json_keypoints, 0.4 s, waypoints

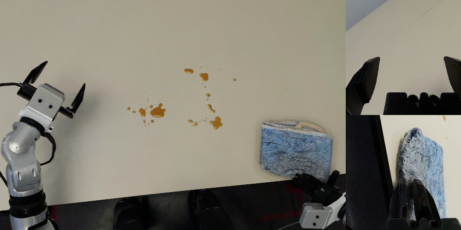R 188 -281 28, 64 56 -52, 71 -17 68, 9. L 408 223 179, 89 -39 -25, -46 -80 -39, 83. Camera 96 14 905, 28 -2 -96, -6 -100 0
{"right": {"points": [111.2, -349.1, 90.6, 178.0, -279.0, 18.3, 198.2, -284.0, 37.8]}, "left": {"points": [301.2, 269.9, 208.8, 383.8, 181.7, 159.1, 431.3, 264.0, 198.9]}}

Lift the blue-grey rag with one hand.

{"right": {"points": [93.9, -330.7, 81.7, 166.2, -259.8, 16.7, 179.3, -262.2, 31.6]}, "left": {"points": [301.3, 269.8, 208.8, 383.8, 181.7, 159.2, 431.4, 263.9, 199.0]}}
